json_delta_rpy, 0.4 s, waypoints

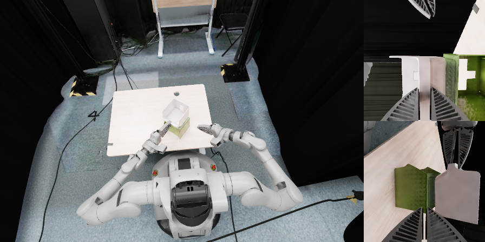R 452 -122 176, 57 68 -46, 29 35 89, 4. L 492 75 193, 77 -64 -5, -4 2 -100, 19. Camera -140 23 1300, 50 -3 -86, -9 -100 -2

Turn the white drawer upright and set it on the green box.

{"right": {"rotation": {"roll": 0.0, "pitch": 0.1, "yaw": 0.0}, "grip": 0.05}, "left": {"position": {"x": 0.5, "y": 0.2, "z": -2.2}, "rotation": {"roll": 0.2, "pitch": -0.2, "yaw": 0.2}, "grip": 0.00}}
